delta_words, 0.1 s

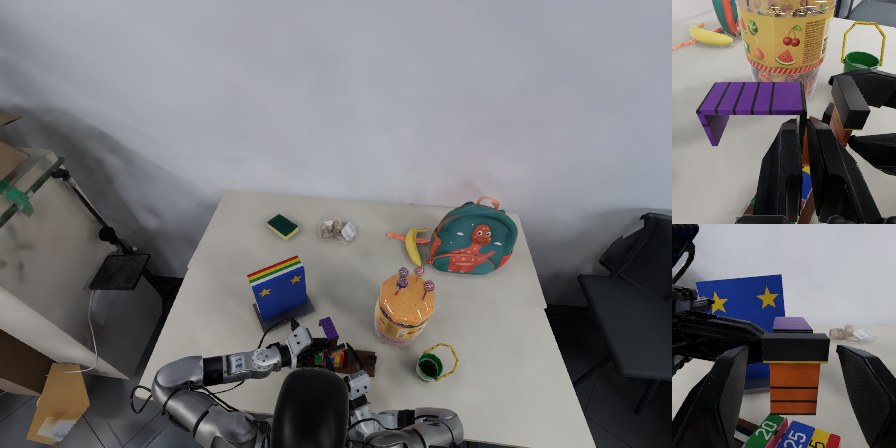R 28 873 309, -37 -23 90, 91 10 40, 52. L -3 877 333, 88 28 39, 41 -1 -91, 4. Camera 1030, 2 77 64, 100 -3 0

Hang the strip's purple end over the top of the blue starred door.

R left 2 down 14 tipnear 4 tipright 2 open 1 L down 1 away 1 tipaway 0 close 4
